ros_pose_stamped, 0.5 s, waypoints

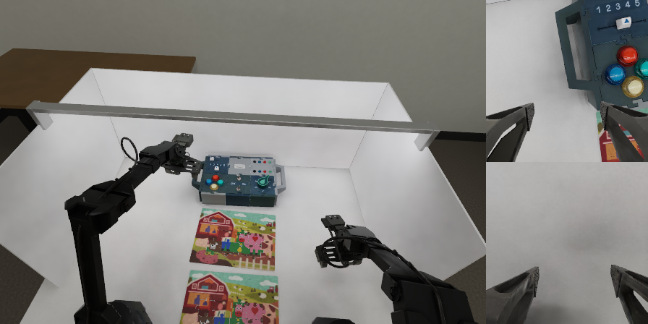R 232 -321 112, 0 0 -100, 17 -99 0, 69. L 525 212 159, 29 -5 -95, -16 -99 0, 69. Camera -102 -35 935, 68 3 -74, 7 -100 2
right_pose: {position: {x: 0.2316, y: -0.3206, z: 0.1119}, orientation: {x: 0.997, y: 0.083, z: -0.001, w: 0.000}}
right_gripper: {position: 0.0687}
left_pose: {position: {x: 0.5251, y: 0.2124, z: 0.1593}, orientation: {x: 0.985, y: -0.081, z: 0.151, w: 0.015}}
left_gripper: {position: 0.0686}

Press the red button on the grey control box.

finished: true
